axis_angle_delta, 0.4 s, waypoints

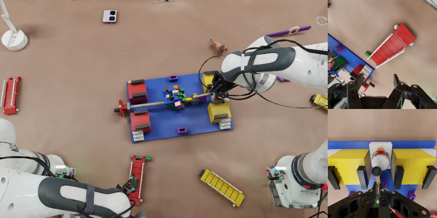R 340 -193 97, -7 39 -92, -99 -16 0, 8. L -47 170 112, 64 -6 -77, -49 75 -46, 70. Camera -94 15 1027, 35 1 -94, 1 -100 -1

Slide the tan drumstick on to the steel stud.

right position: -0.4 0.0 0.0; rotation: 0.31 -0.10 -0.95 1.4; gripper: 0.0
left position: -3.1 -0.2 -0.4; rotation: 0.60 0.16 -0.78 22.3; gripper: 7.0
